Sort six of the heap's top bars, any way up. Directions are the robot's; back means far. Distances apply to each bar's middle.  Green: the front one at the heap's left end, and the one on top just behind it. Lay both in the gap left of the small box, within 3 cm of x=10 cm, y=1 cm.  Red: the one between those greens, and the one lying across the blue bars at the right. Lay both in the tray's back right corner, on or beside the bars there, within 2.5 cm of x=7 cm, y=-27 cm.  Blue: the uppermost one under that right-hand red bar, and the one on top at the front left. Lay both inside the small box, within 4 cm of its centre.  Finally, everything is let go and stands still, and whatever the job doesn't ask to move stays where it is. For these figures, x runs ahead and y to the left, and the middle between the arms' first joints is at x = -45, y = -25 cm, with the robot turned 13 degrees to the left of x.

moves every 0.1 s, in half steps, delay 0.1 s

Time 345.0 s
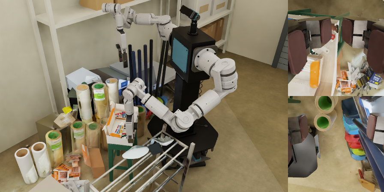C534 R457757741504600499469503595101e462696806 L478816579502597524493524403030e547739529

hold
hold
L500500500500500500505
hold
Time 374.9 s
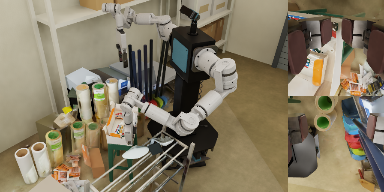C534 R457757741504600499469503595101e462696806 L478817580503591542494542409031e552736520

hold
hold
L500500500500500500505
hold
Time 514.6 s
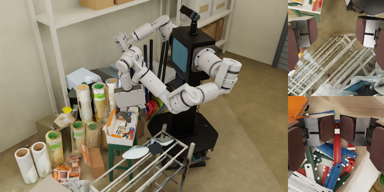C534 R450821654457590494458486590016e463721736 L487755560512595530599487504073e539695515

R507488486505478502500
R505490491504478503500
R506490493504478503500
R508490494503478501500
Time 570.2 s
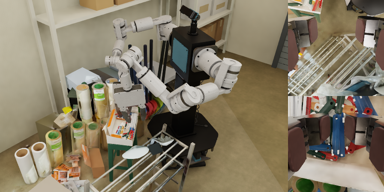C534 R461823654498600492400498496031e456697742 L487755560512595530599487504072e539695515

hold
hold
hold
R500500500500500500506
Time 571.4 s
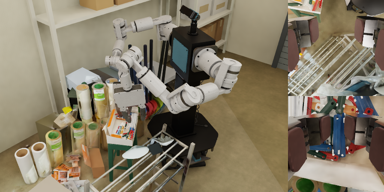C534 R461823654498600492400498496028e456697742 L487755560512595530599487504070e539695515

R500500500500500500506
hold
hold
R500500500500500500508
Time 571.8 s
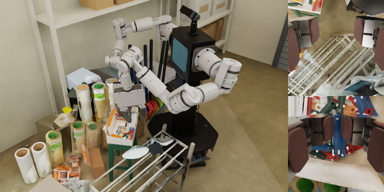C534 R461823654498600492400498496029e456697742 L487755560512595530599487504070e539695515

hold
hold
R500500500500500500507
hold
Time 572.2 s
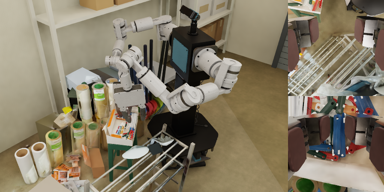C534 R461823654498600492400498496033e456697742 L487755560512595530599487504071e539695515

hold
R500500500500500500508
hold
hold
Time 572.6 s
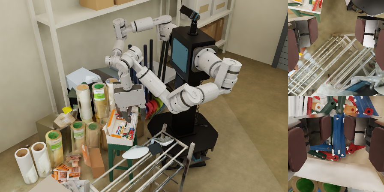C534 R462823654498600492400498496028e456697742 L487755560512595530599487504073e539695515

R500500500500500500508
hold
hold
R500500500500500500506
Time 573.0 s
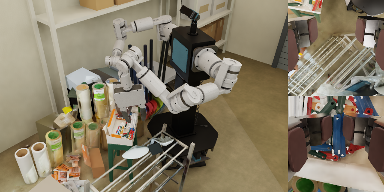C534 R462823654498600492400498496031e456697742 L487755560512595530599487504073e539695515

hold
hold
R500500500500500500505
hold
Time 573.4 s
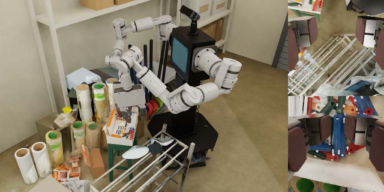C534 R462823654498600492400498496029e456697742 L487755560512595530599487504071e539695515

R500500500500500500506
hold
hold
R500500500500500500506
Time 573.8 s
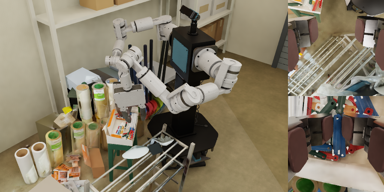C534 R462823654498600492400498496029e456697742 L487755560512595530599487504070e539695515

hold
hold
R500500500500500500506
hold
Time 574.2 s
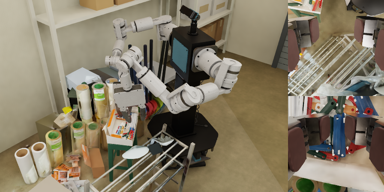C534 R462823654498600492400498496033e456697742 L487755560512595530599487504070e539695515

hold
R500500500500500500508
hold
hold
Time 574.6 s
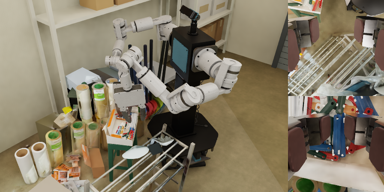C534 R462823654498600492400498496028e456697742 L487755560512595530599487504071e539695515

R500502500500500500508
R500504500
R499504498
R499506498500500500508
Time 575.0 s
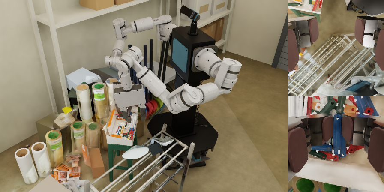C534 R462823654498600492400498496029e456697742 L487755560512595530599487504072e539695515

R499506498
hold
R500504500500500500507
R500504500
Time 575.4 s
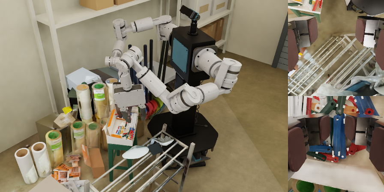C534 R461824653498600491400498497031e456697742 L487755560512595530599487504073e539695515

R500504500
R500504500500500500506
R500504500
R500504500500500500505
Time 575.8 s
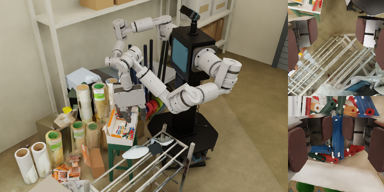C534 R461825653498600491400498497030e456698742 L487755560512595530599487504073e539695515

hold
R500504500
R500500500
R500500500
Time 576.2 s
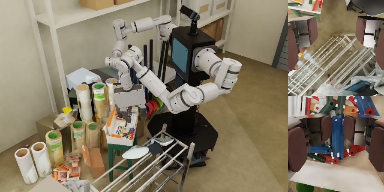C534 R461825653498600491400498497029e456698742 L487755560512595530599487504072e539695515

R500500500
R501498502
R501496502
hold
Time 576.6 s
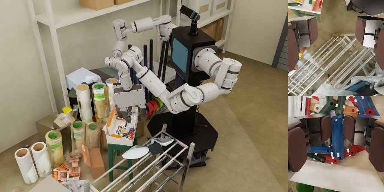C534 R461825653498600491400498497030e456698742 L487755560512595530599487504070e539695515

hold
hold
hold
R500502500500500500505
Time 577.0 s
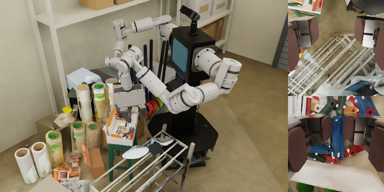C534 R462825653498600491400498497030e456698742 L487755560512595530599487504069e539695515

hold
hold
hold
hold
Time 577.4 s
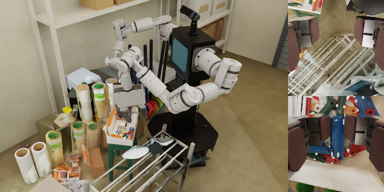C534 R462825653498600491400498497033e456698742 L487755560512595530599487504070e539695515

hold
R500500500500500500506
hold
hold
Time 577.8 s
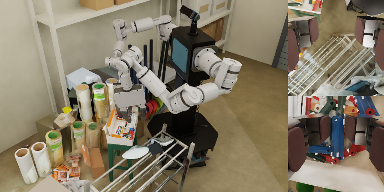C534 R461825653498600491400498497029e456698742 L487755560512595530599487504072e539695515

R500500500500500500507
hold
hold
R500500500500500500507
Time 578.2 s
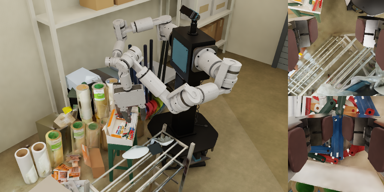C534 R461825653498600491400498497029e456698742 L487755560512595530599487504073e539695515

hold
hold
R498500501500500500507
hold
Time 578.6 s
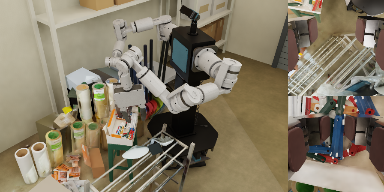C534 R461825653498600491400498497031e456698742 L487755560512595530599487504072e539695515

hold
R500500500500500500505
hold
R500500500500500500505
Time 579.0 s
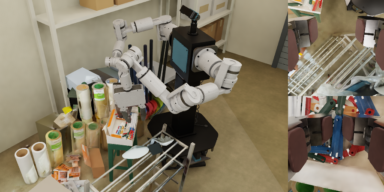C534 R461825653498600491400498497029e456698742 L487755560512595530599487504071e539695515

hold
hold
R500500500500500500506
hold
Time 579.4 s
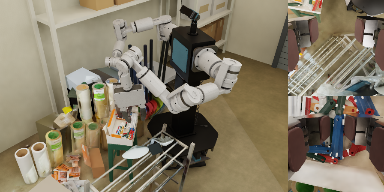C534 R461825653498600491400498497033e456698742 L487755560512595530599487504070e539695515

hold
R500500500500500500507
hold
hold
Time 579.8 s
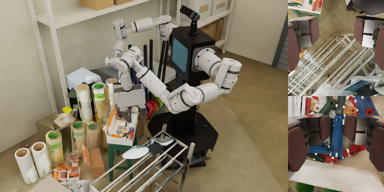C534 R461825653498600491400498497029e456698742 L487755560512595530599487504070e539695515

R500500500500500500506
hold
hold
R500500500500500500508
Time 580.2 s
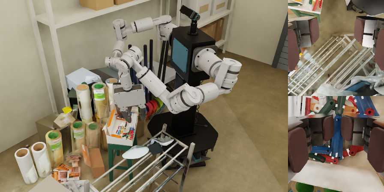C534 R461825653498600491400498497028e456698742 L487755560512595530599487504071e539695515

hold
hold
R500500500500500500507
hold
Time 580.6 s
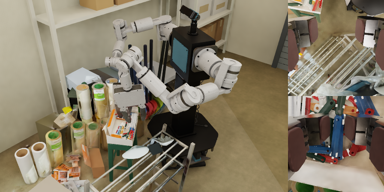C534 R461825653498600491400498497033e456698742 L487755560512595530599487504073e539695515

hold
R500500500500500500508
hold
hold
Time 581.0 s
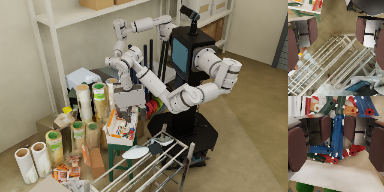C534 R461825653498600491400498497028e456698742 L487755560512595530599487504073e539695515

R500500500500500500508
hold
hold
R500500500500500500507
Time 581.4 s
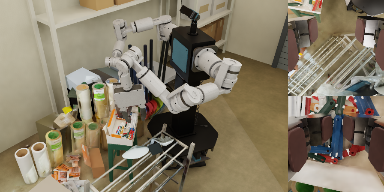C534 R461825653498600491400498497030e456698742 L487755560512595530599487504071e539695515

hold
hold
R500500500500500500505
hold
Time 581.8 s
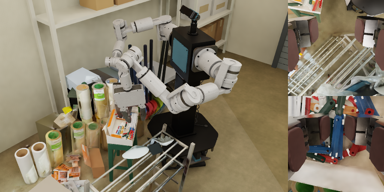C534 R461825653498600491400498497030e456698742 L487755560512595530599487504070e539695515

R500500500500500500505
hold
hold
R500500500500500500506
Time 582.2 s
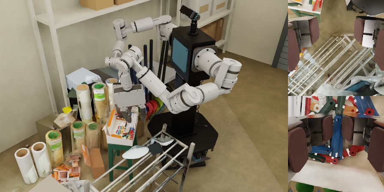C534 R461825653498600491400498497029e456698742 L487755560512595530599487504070e539695515

hold
hold
R500500500500500500506
hold
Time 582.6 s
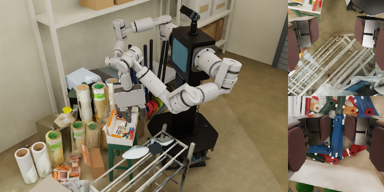C534 R461825653498600491400498497033e456698742 L487755560512595530599487504071e539695515

hold
R500500500500500500507
hold
hold
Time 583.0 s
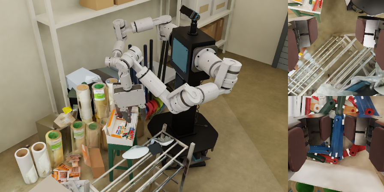C534 R461825653498600491400498497028e456698742 L487755560512595530599487504073e539695515

R500500500500500500508
hold
hold
R500500500500500500507
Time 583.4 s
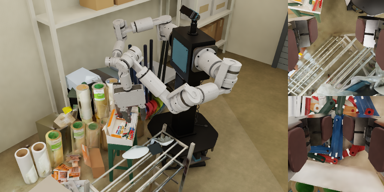C534 R461825653498600491400498497031e456698742 L487755560512595530599487504072e539695515

hold
hold
hold
hold
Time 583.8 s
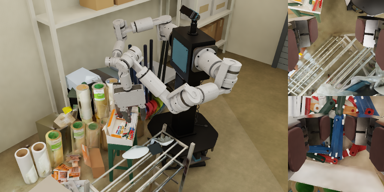C534 R461825653498600491400498497030e456698742 L487755560512595530599487504070e539695515

R500500500500500500505
hold
hold
R500500500500500500507
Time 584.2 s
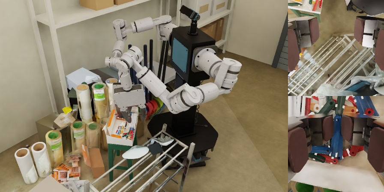C534 R461825653498600491400498497029e456698742 L487755560512595530599487504070e539695515

hold
hold
R500502500501504493500
R500504500499506485492
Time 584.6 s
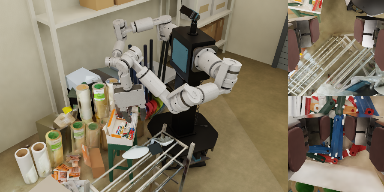C534 R461825653499600492400499497033e456698742 L487755560512595530599487504071e539695515

R499504498499506485494
R500502500501504493509
hold
hold
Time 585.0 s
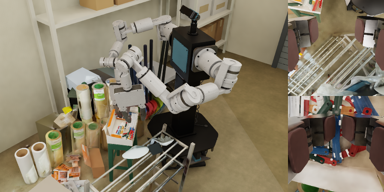C534 R460825653506599491400506500022e456700743 L487755560512595530599487504072e539695515

hold
hold
hold
hold
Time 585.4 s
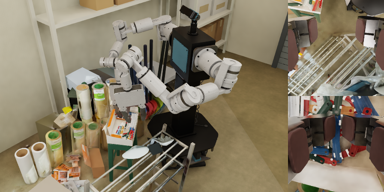C534 R460825653506599491400506500022e456700742 L487755560512595530599487504073e539695515

hold
hold
hold
hold
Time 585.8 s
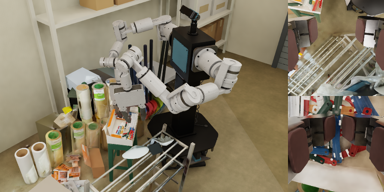C534 R460825653506599491400506500022e456700742 L487755560512595530599487504071e539695515

hold
hold
hold
hold
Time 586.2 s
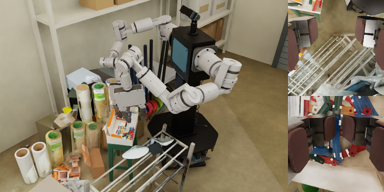C534 R460825653506599491400506500022e456700742 L487755560512595530599487504070e539695515

hold
hold
hold
hold
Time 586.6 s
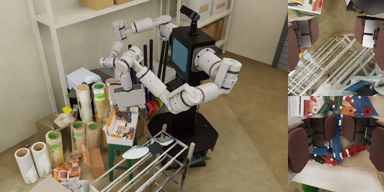C534 R460825653506599491400506500022e456700742 L487755560512595530599487504069e539695515

hold
hold
hold
hold
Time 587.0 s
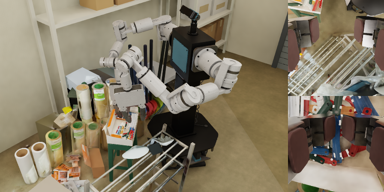C534 R460825653506599491400506500022e456700742 L487755560512595530599487504070e539695515

hold
hold
hold
hold
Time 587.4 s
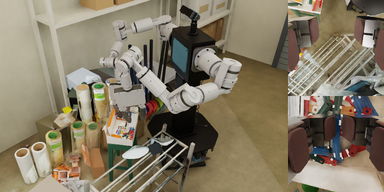C534 R460825653506599491400506500022e456700742 L487755560512595530599487504071e539695515

hold
hold
hold
hold
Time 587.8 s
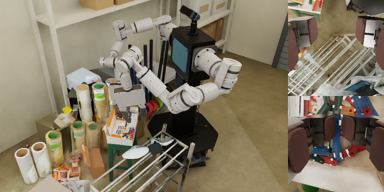C534 R460825653506599491400506500022e456700742 L487755560512595530599487504073e539695515

hold
hold
hold
hold
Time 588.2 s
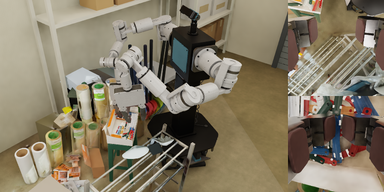C534 R460825653506599491400506501022e456700742 L487755560512595530599487504072e539695515

hold
hold
hold
hold
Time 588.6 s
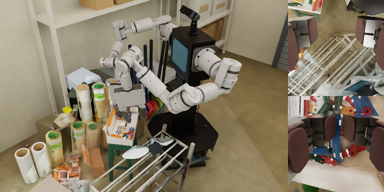C534 R460825653506599491400506501022e456700742 L487755560512595530599487504071e539695515

hold
hold
hold
hold
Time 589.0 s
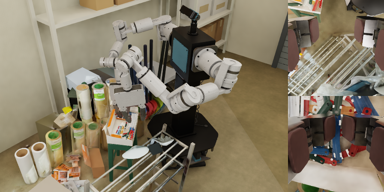C534 R460825653506599491400506501022e456700742 L487755560512595530599487504070e539695515

hold
hold
hold
hold
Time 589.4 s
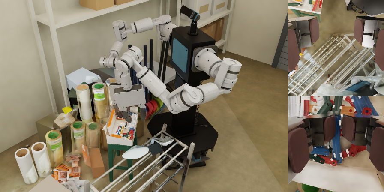C534 R460825653506599491400506501022e456700742 L487755560512595530599487504071e539695515

R503494501500500500510
R501488502500500500510
R501484502500494509507
R503480501500490518500
